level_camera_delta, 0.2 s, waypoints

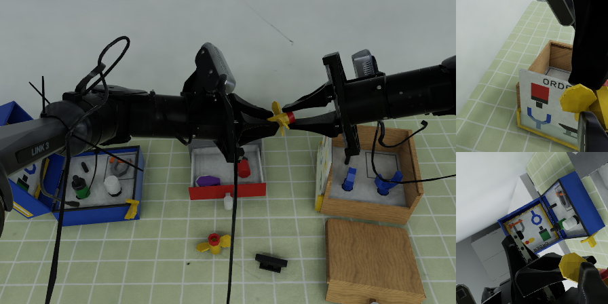R 84 386 417, -88 42 22, 28 84 -47, 19. L 42 389 406, 91 34 24, 25 0 -97, 18. Camera 581, -3 74 67, 100 4 0

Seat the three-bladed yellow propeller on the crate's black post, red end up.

R500500499500500500496 L498499500500500500511
